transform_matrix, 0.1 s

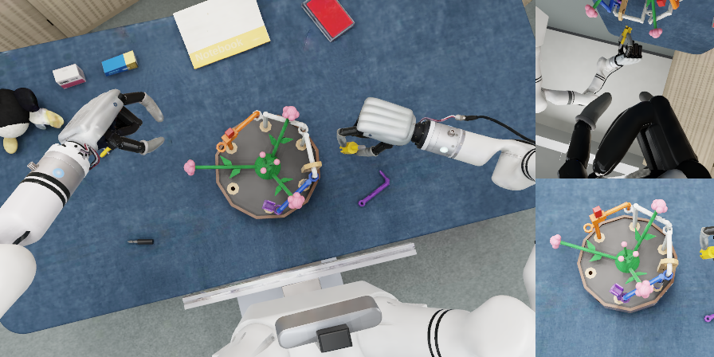R 329 -166 174, -39 63 -67, 60 73 33, 23, tips -21 101 115, -37 122 138, -30 83 79, -44 83 63, -60 81 54. L 408 179 369, -18 -92 -36, 96 -9 -26, 33, tips 18 96 123, 42 125 141, 32 81 77, 43 81 61, 56 86 48. Camera 225 42 1008, 10 -2 -99, -24 -97 0
right matrix: -0.698 0.601 -0.389 0.329 0.277 0.728 0.627 -0.166 0.660 0.330 -0.675 0.174; gripper: 0.023; thumb: -0.021 0.101 0.115; index: -0.037 0.122 0.138; middle: -0.030 0.083 0.079; ring: -0.044 0.083 0.063; little: -0.060 0.081 0.054
left matrix: -0.209 0.961 -0.181 0.408 0.393 -0.087 -0.915 0.179 -0.895 -0.262 -0.359 0.369; gripper: 0.033; thumb: 0.018 0.096 0.123; index: 0.042 0.125 0.141; middle: 0.032 0.081 0.077; ring: 0.043 0.081 0.061; little: 0.056 0.086 0.048

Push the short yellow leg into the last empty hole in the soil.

right matrix: -0.723 0.570 -0.390 0.344 0.240 0.737 0.632 -0.147 0.648 0.363 -0.670 0.185; gripper: 0.000; thumb: -0.021 0.101 0.116
left matrix: -0.191 0.962 -0.197 0.409 0.331 -0.125 -0.935 0.167 -0.924 -0.244 -0.295 0.370; gripper: 0.040
